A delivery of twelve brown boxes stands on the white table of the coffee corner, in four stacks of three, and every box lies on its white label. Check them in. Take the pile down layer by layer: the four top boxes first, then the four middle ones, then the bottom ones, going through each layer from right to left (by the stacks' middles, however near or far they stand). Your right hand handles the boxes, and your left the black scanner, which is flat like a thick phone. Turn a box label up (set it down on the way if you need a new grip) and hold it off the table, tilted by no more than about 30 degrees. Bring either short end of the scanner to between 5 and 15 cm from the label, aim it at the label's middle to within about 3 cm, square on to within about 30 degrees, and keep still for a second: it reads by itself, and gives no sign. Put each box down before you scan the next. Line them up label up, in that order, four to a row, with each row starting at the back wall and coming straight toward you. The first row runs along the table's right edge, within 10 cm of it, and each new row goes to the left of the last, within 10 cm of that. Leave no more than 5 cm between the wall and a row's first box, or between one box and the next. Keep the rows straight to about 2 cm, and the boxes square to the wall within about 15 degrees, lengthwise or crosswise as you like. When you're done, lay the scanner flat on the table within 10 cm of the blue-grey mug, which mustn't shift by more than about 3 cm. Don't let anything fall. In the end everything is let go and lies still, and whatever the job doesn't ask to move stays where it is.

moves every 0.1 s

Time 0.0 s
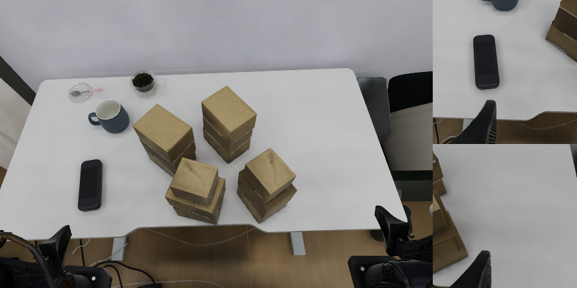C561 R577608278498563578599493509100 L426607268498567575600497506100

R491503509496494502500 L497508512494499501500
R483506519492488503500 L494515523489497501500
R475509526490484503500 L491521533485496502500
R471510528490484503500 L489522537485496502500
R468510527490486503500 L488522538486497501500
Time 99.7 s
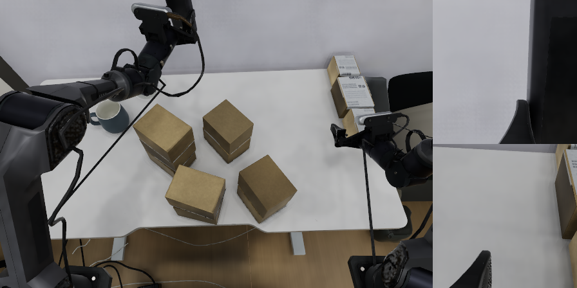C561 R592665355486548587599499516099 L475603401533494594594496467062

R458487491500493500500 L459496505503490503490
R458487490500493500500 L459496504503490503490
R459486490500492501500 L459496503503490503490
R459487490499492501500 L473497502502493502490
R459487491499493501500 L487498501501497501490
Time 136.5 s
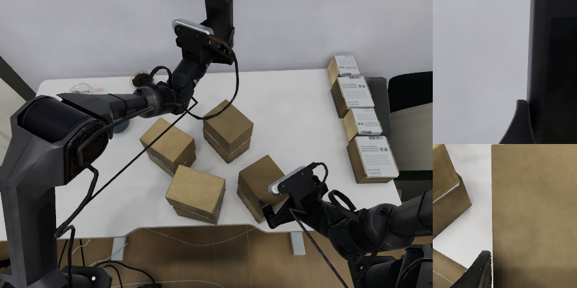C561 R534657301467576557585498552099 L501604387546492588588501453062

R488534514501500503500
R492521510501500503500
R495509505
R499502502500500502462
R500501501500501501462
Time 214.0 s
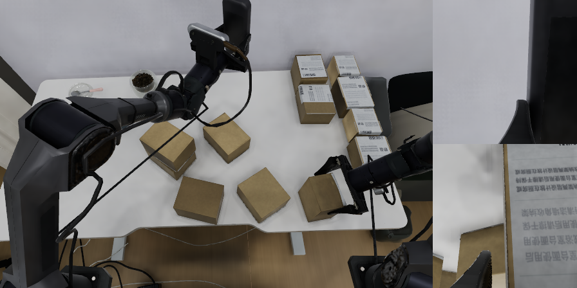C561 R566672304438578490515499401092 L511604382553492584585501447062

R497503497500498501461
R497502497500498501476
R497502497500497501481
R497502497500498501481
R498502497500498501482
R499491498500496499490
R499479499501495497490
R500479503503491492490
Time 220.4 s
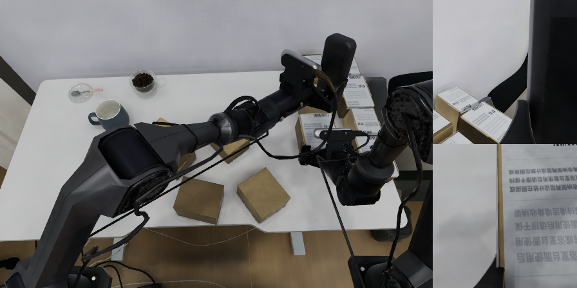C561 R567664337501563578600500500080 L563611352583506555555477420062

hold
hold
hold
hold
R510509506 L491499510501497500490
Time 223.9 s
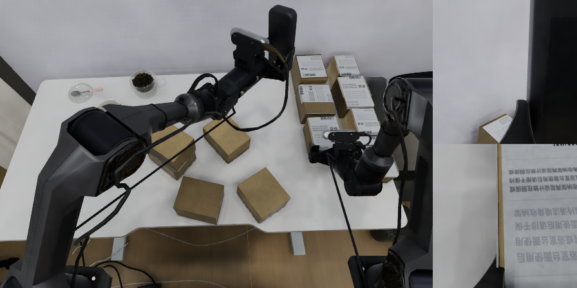C561 R580683347499563578600500501080 L537609375569501572571483432062

R501501500500501500521
R501501500500501500521
R501500500500501500515
R500502498
R500503497
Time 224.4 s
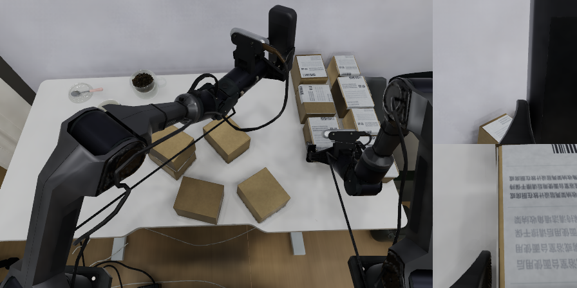C561 R580683348499562578600500501099 L537609375569501572571483432062

R500502498
R499502498
R499489492 L489500508500498501490
R499476486 L478499516501495501490
R497466482499499500500 L469498521502493501490
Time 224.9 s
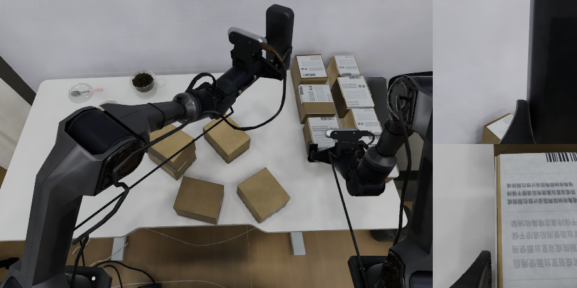C561 R580678346500562579600500501099 L534609377568501574573484433062

R494463481 L463498526503492501490
R480471485499494500500 L461497525503492501490
R468479490499490501500 L462497523503492501490
R459487492499488501500 L462496521503492501490
R457490492499487501500 L464496519503492500490
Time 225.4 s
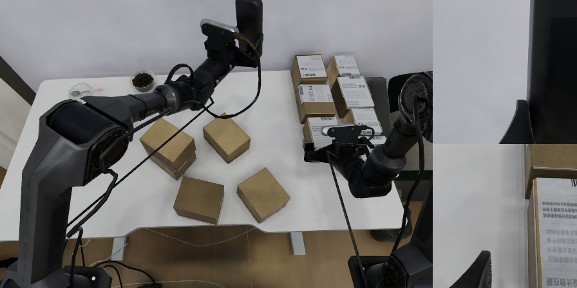C561 R570668343492561579599500511099 L517608386559499581580488442062

R456491492499487501500 L463496519503492500490
R456491492499487501500 L462496518503492501490
R456491492499487502500 L461497518503491501490
R457491492499488502500 L461497517503491501490
R458490493499489502500 L460497516503491501490
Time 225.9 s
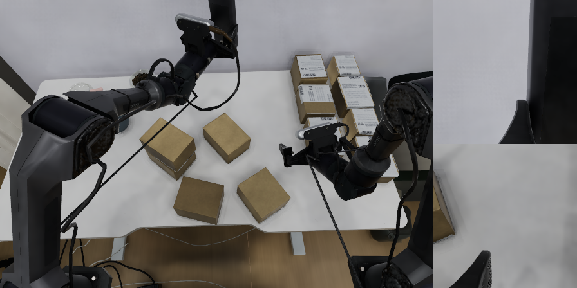C561 R552664340476561575596501530099 L502607393549497587587491451062

R457490493499489501500 L460497515503492502490
R458489495500489501500 L460497514503492502490
R457487498501490502500 L460497513503492502490
R457487498502490502500 L459497512503491501490
R457486498501490502500 L459497512503491501490
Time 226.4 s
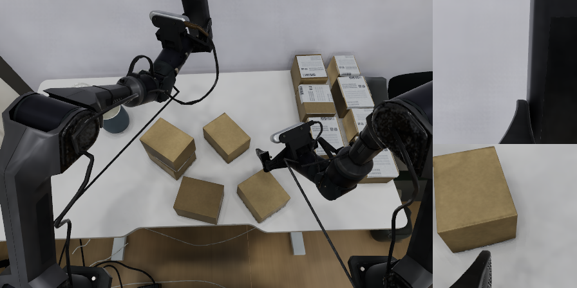C561 R534661337464561570589501545099 L485606398538495592592495462062

R457487498501490502500 L459497511502491502490
R457486497501490502500 L458497510502491502490
R457486497502490502500 L458497508502491502490
R457486496502490502500 L458497507503491502490
R457486496502490502500 L458498507503491502490
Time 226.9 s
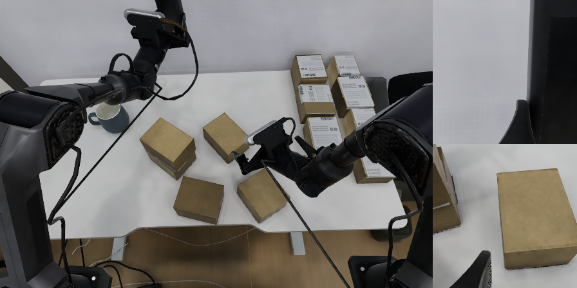C561 R517657335452559565581502558099 L468605401527493596596499473062

R457485496502490502500 L458498506502491502490
R457485496502490501500 L472498504501494501490
R456485496502489501500 L486499502
R456485495502489501500 L495499501
R457484495502490501500
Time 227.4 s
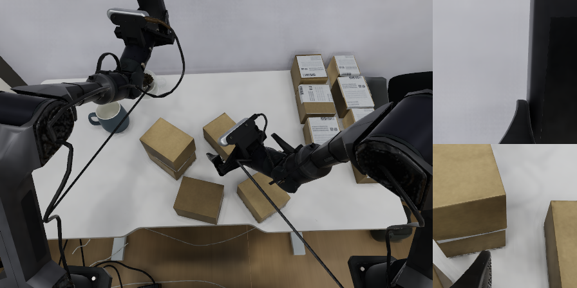C561 R499653333443557559573502569099 L459604403520492598598501480062

R470489495501492501500
R473490495501493500500
R474491495502493500500
R473490495502493500500
R480493496501494500500
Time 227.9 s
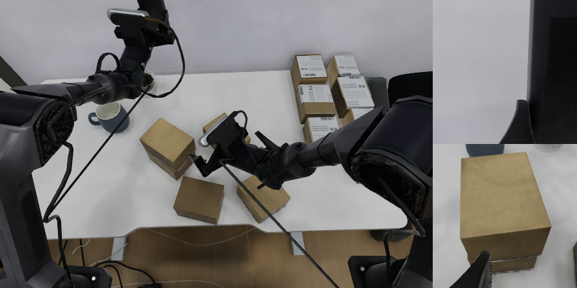C561 R488649331437555555567501575099 L459604403520492598598501480062

R484496496501495499500
R486497496501495499500
R485497496501495499500
R487497496501496499500
R488498497501496499500
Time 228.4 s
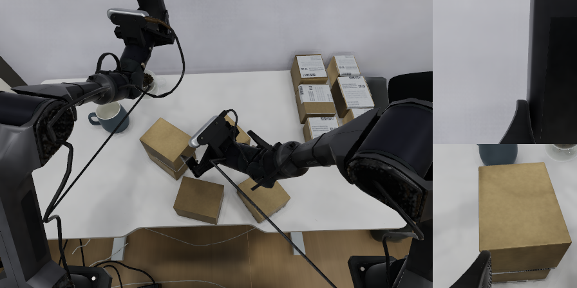C561 R484648330435554553563501577099 L459604403520492598598501480062

R489498497501496499500
R489498497501496500500
R489497497501496500500
R492498497500497499500
R495499498
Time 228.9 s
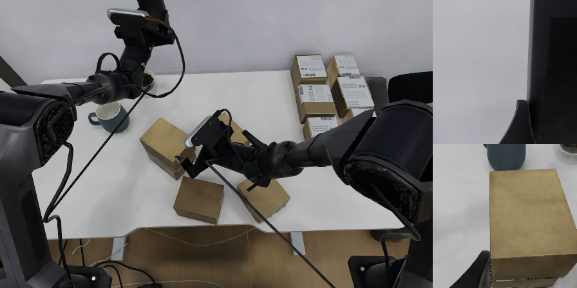C561 R481647330434554551561500579099 L459604403520492598598501480062

R497500498
R497499499
R497498499
R497498499
R498499498
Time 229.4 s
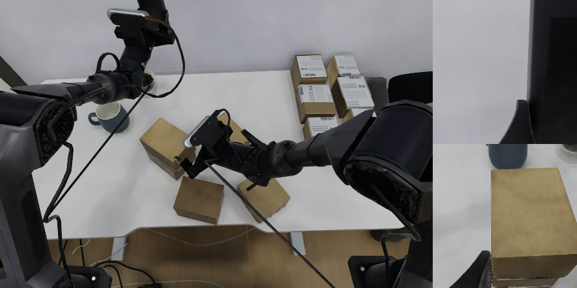C561 R480647330434555551560499580099 L459604403520492598598501480062

R499499499
hold
hold
hold
hold
R492508505
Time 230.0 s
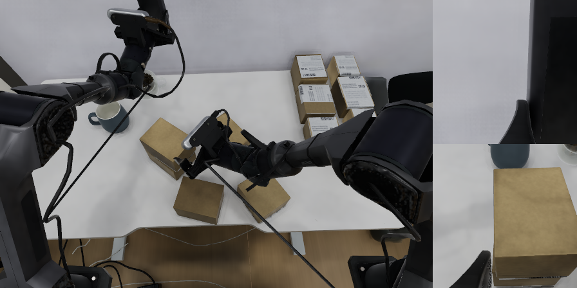C561 R480647330433555550560499580099 L459604403520492598598501480062

R484518509501500501500
R480527511
R480531512
R480529515
R480528516
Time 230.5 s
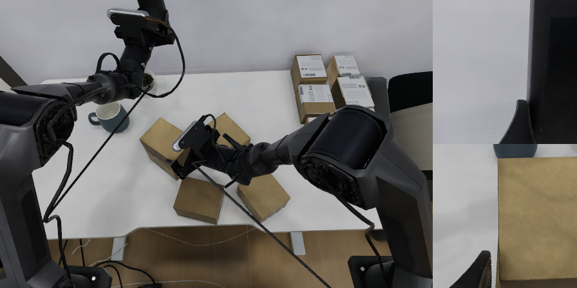C561 R471659334433555549559500581099 L459604403520492598598501480062

R481527516
R482528516
R488518511
R495509506
R499503502501500500461
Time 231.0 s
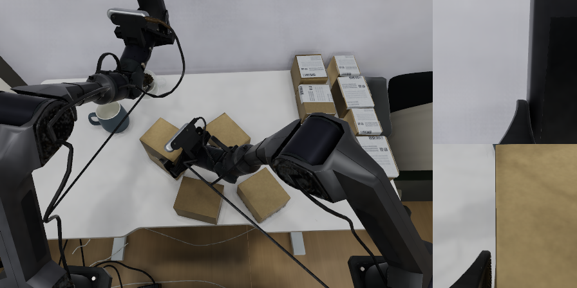C561 R466667338432554550559500581092 L459604403520492598598501480062

R500501501501500500461
R501501501501500500476
R501501501500500500483
R501501501501500500484
R501501501500500500484
hold
R503488501500500498490
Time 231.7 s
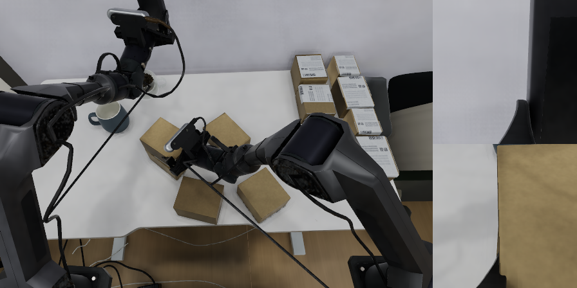C561 R466667338432554550559500581077 L459604403520492598598501480062

R505475501499501497490
R516469503497502492490
R525465505496503488490
R533465505495504487490
R537468503493504486490
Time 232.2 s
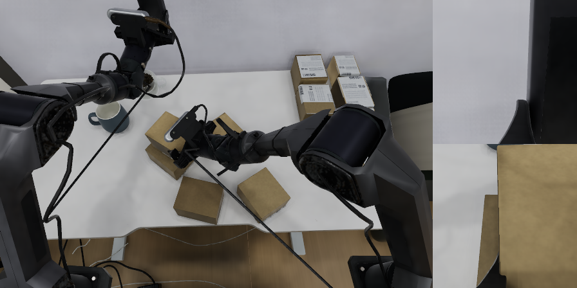C561 R473657338442566548560495580077 L459604403520492598598501480062

R540473498492503486490
R541476493491501485490
R542480489491500485490
R542483486491499485490
R543487484491499486490
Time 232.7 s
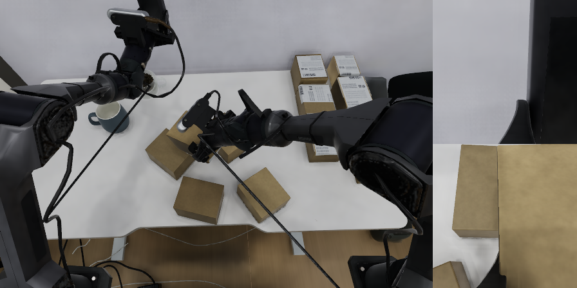C561 R489650335459582539558491581077 L459604403520492598598501480062

R543490483492499486490
R544493482492498486490
R544494482492498486490
R544494483492497485490
R545494482492497485490
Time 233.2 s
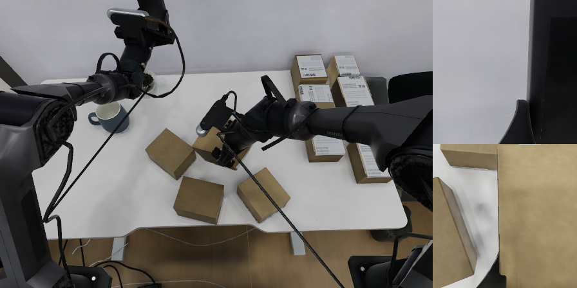C561 R506649328475593527553490584077 L459604403520492598598501480062

R545493482493497485490
R546493482493496485490
R546492482492497485490
R546492481492497485490
R547492480492497485490
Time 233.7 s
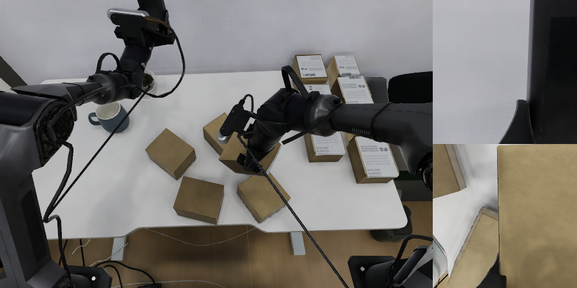C561 R522647322492598517547489588077 L459604403520492598598501480062

R547493480491497485490
R548495480491497484490
R549496479491497484490
R549498478491497484490
R550499478491497483490
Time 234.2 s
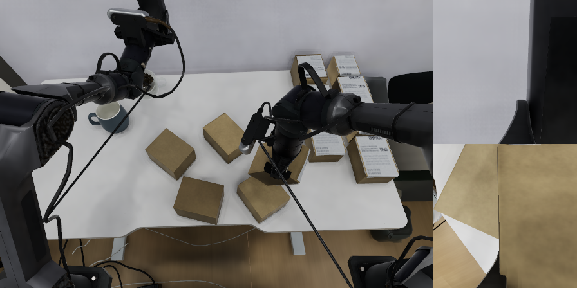C561 R539646315511599506540490591077 L459604403520492598598501480062

R550500478491497483490
R550500479491497483490
R549502479490497483490
R549503479490497483490
R546509479489497482490
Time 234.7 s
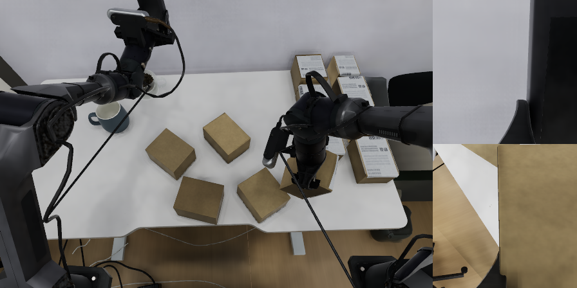C561 R555648309530595496534493594077 L459604403520492598598501480062

R545515479488498481490
R535525483489498482490
R526531486491499484490
R517522490494500489490
R511521492496501492490
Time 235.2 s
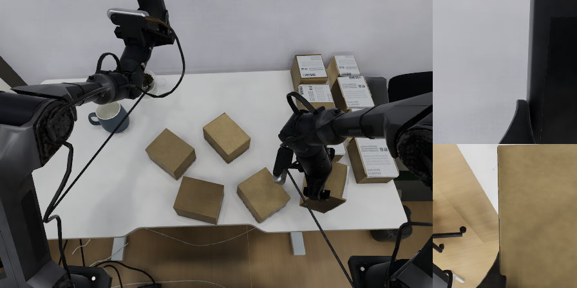C561 R565658305547588487530498595077 L459604403520492598598501480062

R509520492497501493490
R509520492497500493490
R508512494498500495490
R508509495499500496490
R507508495499501496490
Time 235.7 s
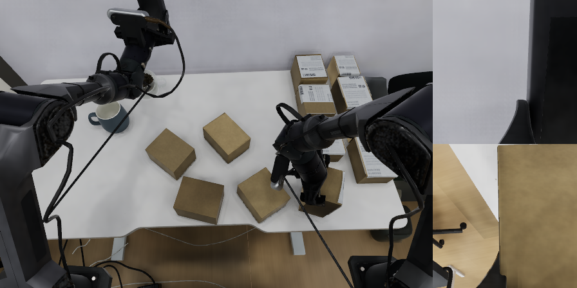C561 R565666305549586486529499596077 L459604403520492598598501480062

R508508494499501496490
R508507494499501496490
R508505494499500496490
R508505494499500496490
R508505494499500496490
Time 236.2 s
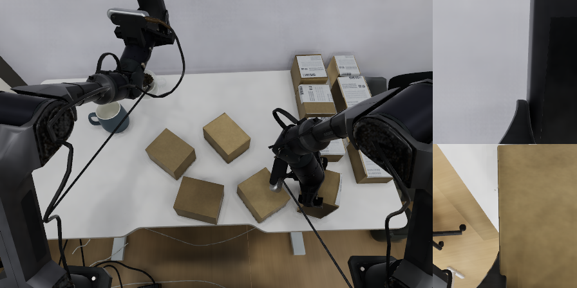C561 R565670305549586486529499596077 L459604403520492598598501480062

R508505493498501496490
R508502493498501496490
R508499494498501496490
R508497495499501496490
R507497495499501496490
R507497495499501496490
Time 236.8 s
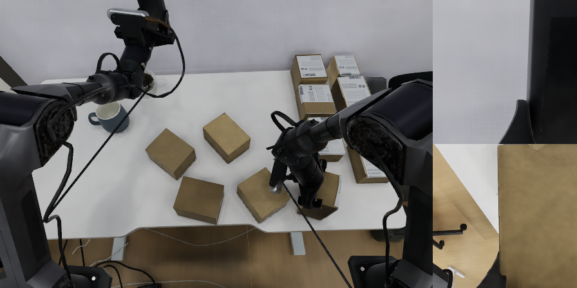C561 R566671304550586485530499595077 L459604403520492598598501480062

R507496495499500496490
R507496495499500497490
R506497495
R504498496
R502498498
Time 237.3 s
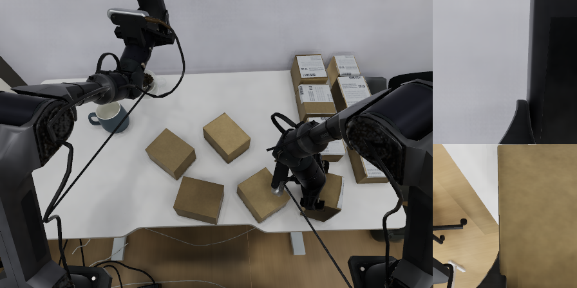C561 R567671303552584484530500595077 L459604403520492598598501480062

hold
hold
hold
R500499500500500500523
R500499500500500500523
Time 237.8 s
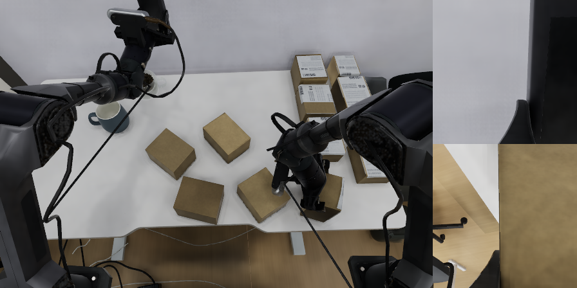C561 R567671303552584484530500595091 L459604402520492598598501480062

R500500501500500500516
hold
hold
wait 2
R496487502
R494472503
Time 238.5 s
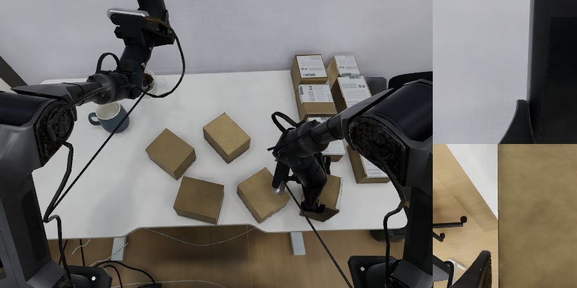C561 R568668303553583484530499596099 L459604402520492598598501480062

R492461503
R490456502
R493467499500508502500
R497477496499516503500
R499489494498522505500
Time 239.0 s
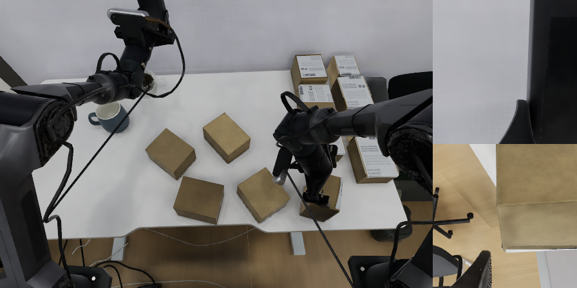C561 R566655303551584480537499593099 L459604402520492598598501480062

R501496495498526505500
R500500496498527505500
R499501496499527505500
R499502496498527505500
R499503496498527504500
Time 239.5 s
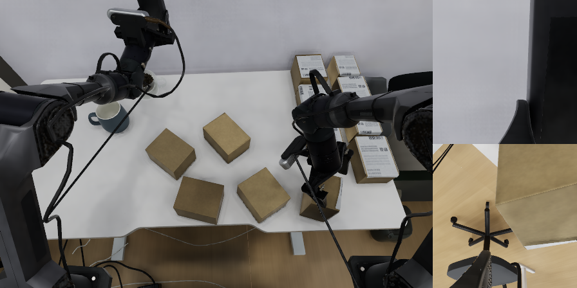C561 R567655301536586463566504575099 L459604402520492598598501480062

R499504497498527504500
R499504497498527504500
R499504497497527504500
R499503497497527505500
R499503497497527505500
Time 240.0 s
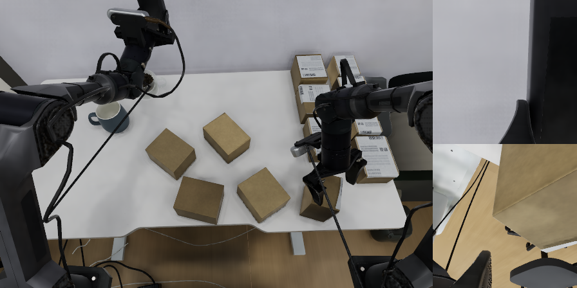C561 R568656299517586451588509547099 L459604402520492598598501480062

R499503498497527504500
R500503497496527504500
R500503497496527504500
R500502497496527504500
R499502496495527504500
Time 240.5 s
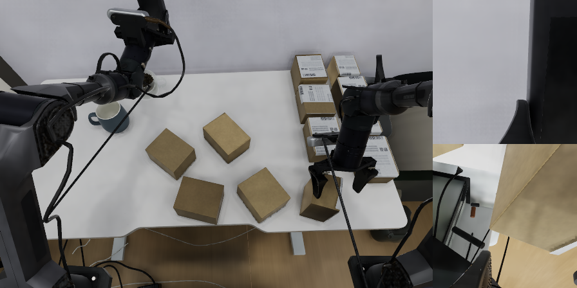C561 R569657299495584447598514513099 L459604402520492598598501480062

R499502495495527504500
R499502495494527505500
R499502496494527505500
R499502497494527505500
R499501497494526505500
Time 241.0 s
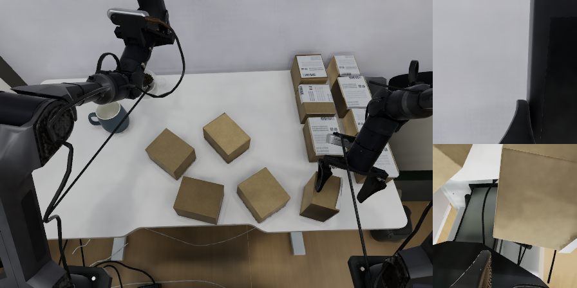C561 R570657298472581448596519478099 L459604402520492598598501480062

R499501497494526505500
R499500498494527505500
R499500498493527505500
R500500500493527505500
R500500500493526505500
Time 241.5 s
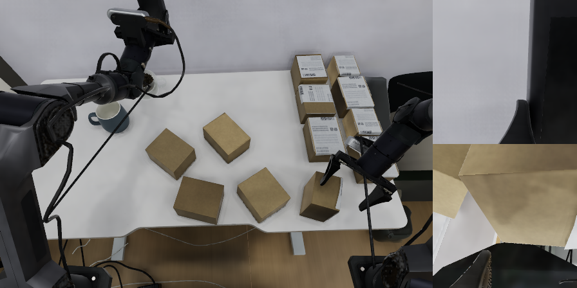C561 R571657297451575456581520445099 L459604402520492598598501480062

R500500500493526506500
R500499500493526506500
R500499501493527506500
R500498501493527506500
R501498502493527506500
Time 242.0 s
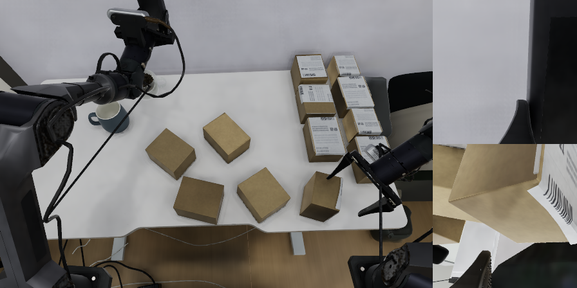C561 R572656297434569470556519420099 L459604402520492598598501480062

R501499502493526506500
R502499503493526506500
R502500503493526506500
R502500504493527506500
R503500504493527506500
